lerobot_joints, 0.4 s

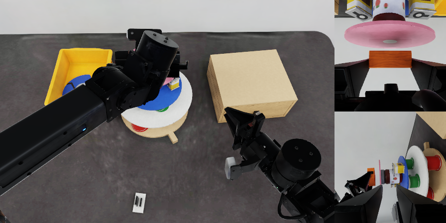R joints 28 53 19 28 -1 -91, 305 -145 219, 86 49 -13, -11 -6 -99, 20. L joints -42 103 95 -29 -36 -24, 437 38 269, 87 -1 -50, 1 100 0, 64. Camera 6 -3 734, 51 0 -86, -1 -100 -1
{"right_j1.pos": 28.2, "right_j2.pos": 52.8, "right_j3.pos": 19.2, "right_j4.pos": 28.1, "right_j5.pos": -0.6, "right_j6.pos": -91.0, "right_grip.pos": 23, "left_j1.pos": -42.5, "left_j2.pos": 102.6, "left_j3.pos": 94.6, "left_j4.pos": -28.8, "left_j5.pos": -36.0, "left_j6.pos": -24.3, "left_grip.pos": 73}

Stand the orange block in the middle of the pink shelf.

{"right_j1.pos": 28.2, "right_j2.pos": 52.8, "right_j3.pos": 19.2, "right_j4.pos": 28.1, "right_j5.pos": -0.6, "right_j6.pos": -91.0, "right_grip.pos": 23, "left_j1.pos": -42.5, "left_j2.pos": 103.0, "left_j3.pos": 94.3, "left_j4.pos": -28.1, "left_j5.pos": -36.2, "left_j6.pos": -24.2, "left_grip.pos": 26}
